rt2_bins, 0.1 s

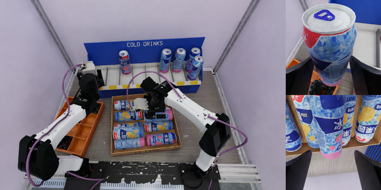R 283 -92 175, 15 14 -98, 98 10 16, 80. L 432 280 274, 93 33 -17, 32 -94 -9, 64. Camera -95 -21 892, 56 2 -83, 1 -100 -2

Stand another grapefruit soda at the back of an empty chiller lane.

0 128 129 123 125 131 128 28 138 127 134 127 118 127 189
